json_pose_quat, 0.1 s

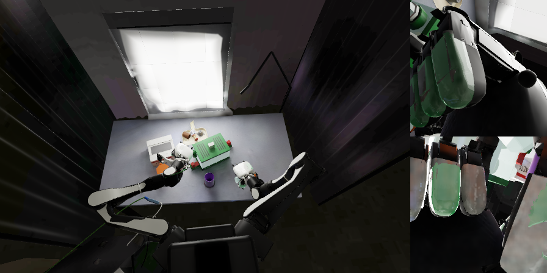R 276 -190 82, -8 62 -78, -99 -16 -3, 33, tips 47 100 70, 48 43 73, 23 73 8, 36 71 -7, 49 71 -22. L 353 123 212, -1 -8 -100, 93 -38 2, 48, tips 26 -110 77, 27 -35 81, 18 -73 13, 35 -70 1, 50 -70 -13. Camera -133 8 1280, 51 -2 -86, -9 -100 -2
{"right": {"position": [0.276, -0.190, 0.082], "rotation": [0.225, -0.721, 0.608, 0.243], "gripper": 0.033, "thumb": [0.047, 0.100, 0.070], "index": [0.048, 0.043, 0.073], "middle": [0.023, 0.073, 0.008], "ring": [0.036, 0.071, -0.007], "little": [0.049, 0.071, -0.022]}, "left": {"position": [0.353, 0.123, 0.212], "rotation": [0.030, 0.829, 0.558, -0.025], "gripper": 0.048, "thumb": [0.026, -0.110, 0.077], "index": [0.027, -0.035, 0.081], "middle": [0.018, -0.073, 0.013], "ring": [0.035, -0.070, 0.001], "little": [0.050, -0.070, -0.013]}}

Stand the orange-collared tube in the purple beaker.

{"right": {"position": [0.279, -0.179, 0.094], "rotation": [0.246, -0.716, 0.600, 0.257], "gripper": 0.000}, "left": {"rotation": [0.030, 0.829, 0.558, -0.024], "gripper": 0.053, "thumb": [0.026, -0.109, 0.077], "index": [0.027, -0.036, 0.081]}}
